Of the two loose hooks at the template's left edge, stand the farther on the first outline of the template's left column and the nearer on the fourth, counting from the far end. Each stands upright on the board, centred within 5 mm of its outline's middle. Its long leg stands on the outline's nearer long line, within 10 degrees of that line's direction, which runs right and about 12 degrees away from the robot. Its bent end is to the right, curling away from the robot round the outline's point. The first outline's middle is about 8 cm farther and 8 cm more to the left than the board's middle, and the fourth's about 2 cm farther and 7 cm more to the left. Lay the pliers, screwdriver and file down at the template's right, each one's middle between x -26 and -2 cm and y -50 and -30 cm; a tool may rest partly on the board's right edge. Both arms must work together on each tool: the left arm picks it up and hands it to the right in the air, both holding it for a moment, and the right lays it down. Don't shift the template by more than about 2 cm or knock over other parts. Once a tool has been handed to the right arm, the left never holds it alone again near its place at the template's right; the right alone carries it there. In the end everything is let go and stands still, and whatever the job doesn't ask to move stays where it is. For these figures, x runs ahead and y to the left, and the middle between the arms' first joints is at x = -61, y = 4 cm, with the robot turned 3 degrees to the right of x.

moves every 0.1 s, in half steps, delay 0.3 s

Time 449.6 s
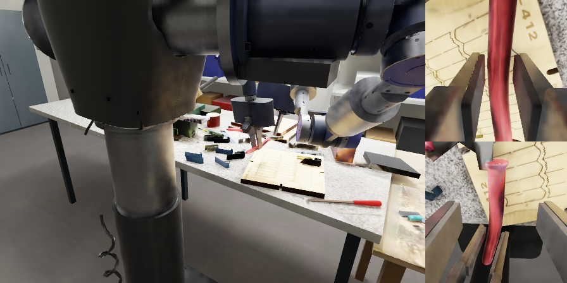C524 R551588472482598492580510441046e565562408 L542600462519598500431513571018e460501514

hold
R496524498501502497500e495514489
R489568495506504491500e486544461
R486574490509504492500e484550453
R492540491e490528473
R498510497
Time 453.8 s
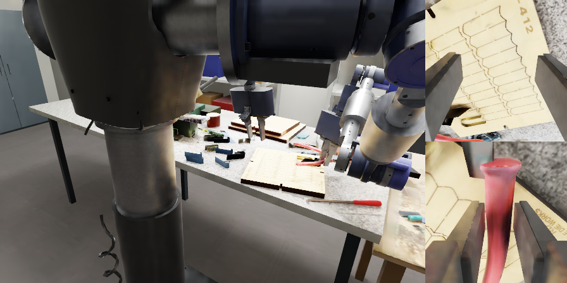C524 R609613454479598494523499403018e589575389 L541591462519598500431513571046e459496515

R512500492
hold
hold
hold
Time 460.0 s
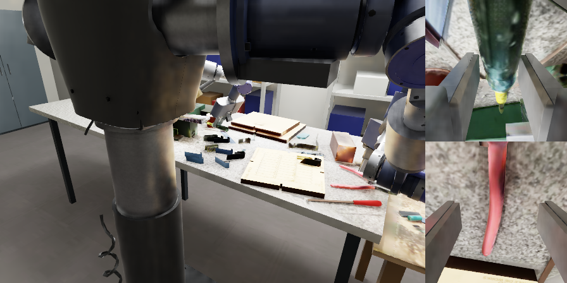C524 R631615441480598496497495400047e600576382 L511613557469585542420500441025e451530515

L611466331492576496490e525472483
L591466315493580497490e525472483
L568468302494582499490e524472482
L541472305496578501490e522472483
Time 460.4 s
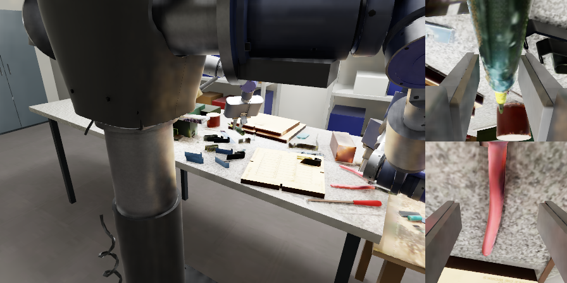C524 R631615441480598496497495400047e600576382 L535607527495588547401500488024e456525512

L517478319498572501490e522472483
L497482336498564501490e518476483
L487488367498552501490e514480486
L481492402499540503490e512484490
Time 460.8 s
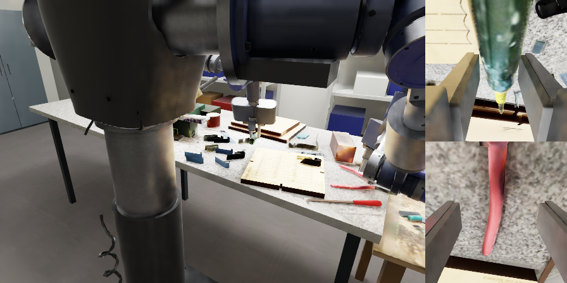C524 R631615441480598496497495400047e600575382 L546601486521590539411500546024e461520508

L487494444499524503490e507492493
L496498479500508500490e502498496
hold
hold
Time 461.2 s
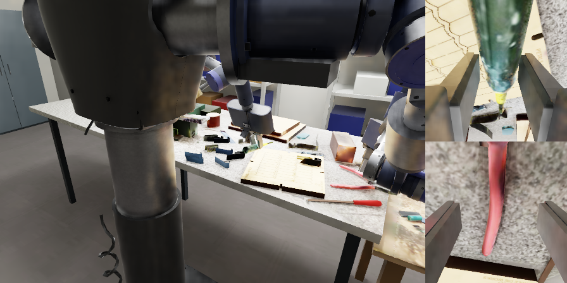C524 R631615441480598496497495400047e600575382 L542600463529591530429499571024e463516506

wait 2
R467494522502490503500e484498513
R379480575507464507500e444492546
R278454625513436508500e395478584
R216424636516420509500e363462598
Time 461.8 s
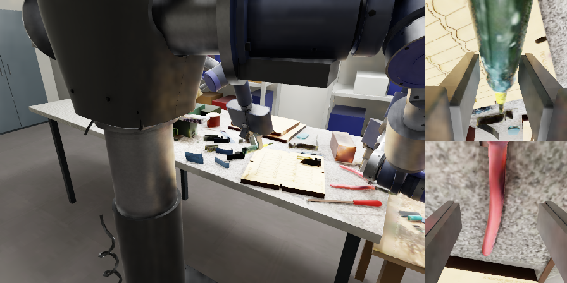C524 R630614442480598496499496400047e595574386 L542599463530591530430499571024e464516506

R321448578511450505500e414472559
R336442556510452501500e421468547
R294424555512440499500e399456555
R337436536511454498500e417464538
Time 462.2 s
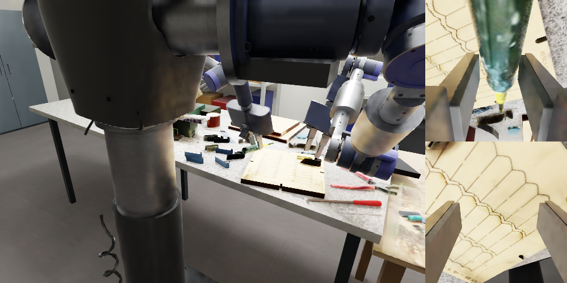C524 R584602466476597495544506410047e577569399 L542599463530591530430499571024e464516506

R437472513506482498500e467484515
R488496503
hold
hold
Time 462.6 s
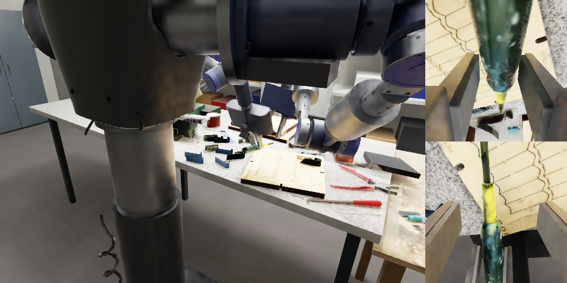C524 R554591473479598494569510428047e564564407 L542599463530591530430499571024e464516506

hold
R496522501e497508492
R486566504e488522479
R483574504e487524477
R493540500e495512489
R497508499
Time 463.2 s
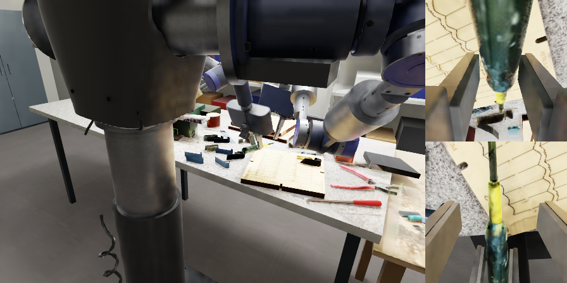C524 R554597474479598495568511428047e562565405 L542599463530591530430499571024e464516506

hold
hold
hold
R500500500500500500460
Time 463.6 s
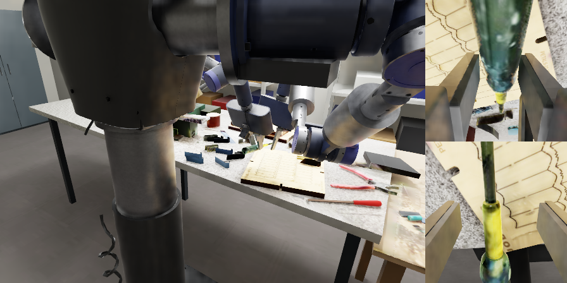C524 R552603473479598493568510428047e561568403 L542599463530591530430499571024e464516506

R500500500500500500460
R500500500500500500471
R500500500498502501488
R500500500498502501489
R500500500500502500489
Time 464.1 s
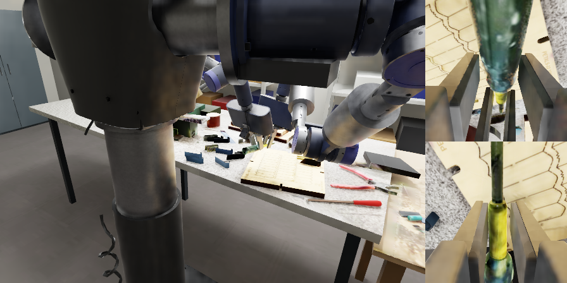C524 R552603473479598493570510429013e561568403 L543599463530591530430500572024e464516506

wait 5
L500500500500500500518
L500498500500500500518
L500498500501502502510
hold
L495488496
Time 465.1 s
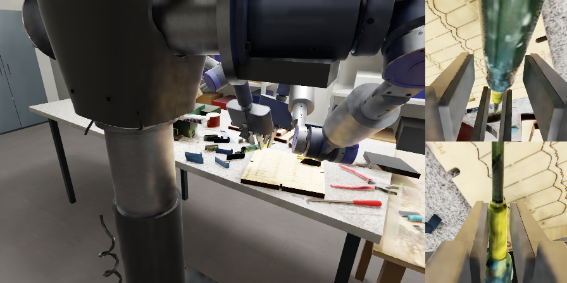C524 R552603473479598494568510427012e561568403 L543599463530590530429500570042e464516506

L493476493
L493474493
L494476494500500500495
L493474493500500500495
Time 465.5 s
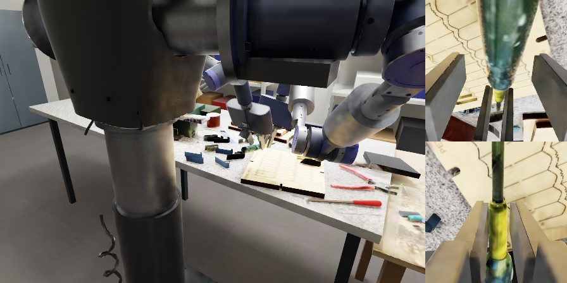C524 R552603473479598494568510428012e561568403 L542597462530591530430499571042e464515506

L493476493
L497486495
L500496500
hold
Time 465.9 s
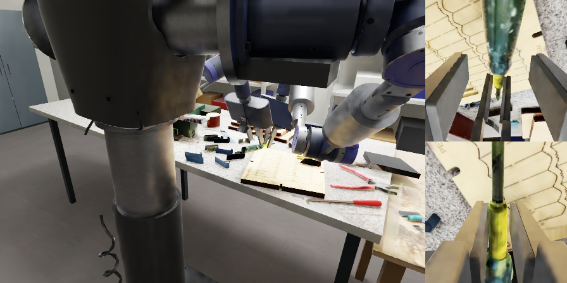C524 R552603473479598494568510428012e561568403 L540592461530591530430500571038e464513506

hold
R537512490498510501490e517510489
R631540459496542501490e564540455
R740566406494576494490e614568408
R807570347494592487490e642576367
